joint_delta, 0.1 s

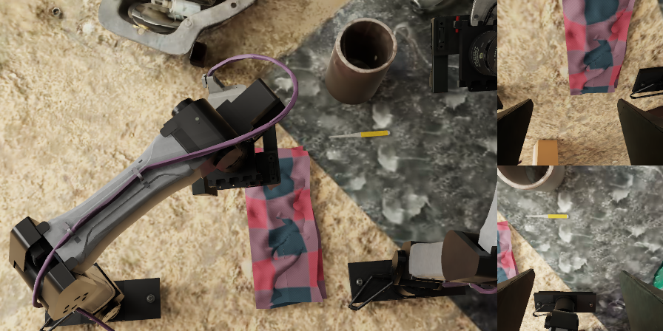R joints -11 86 111 -88 -4 -9, 273 -325 316, 47 -2 -88, -1 -100 1, 87. L joints -53 94 92 -77 1 -55, 161 12 198, 11 -16 -98, 1 -99 16, 86. Camera -48 16 1095, 26 -2 -97, -8 -100 0

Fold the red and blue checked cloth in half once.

L501494497499504501501
